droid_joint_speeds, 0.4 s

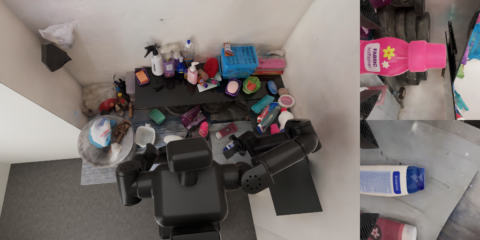R joints -117 -67 179 -136 6 43 17, 223 -357 67, 18 -5 -98, 88 46 14, 99. L joints -35 3 -127 -38 56 -63 27, 351 -163 90, 63 -78 -2, -78 -63 0, 97. Camera -34 20 1391, 34 -1 -94, -8 -100 -2

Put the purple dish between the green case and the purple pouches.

[0.00, 0.00, 0.00, 0.00, 0.00, 0.00, 0.00, 0.05, -0.19, 0.32, 0.11, -0.68, -0.45, 0.25, 0.38, 0.06]
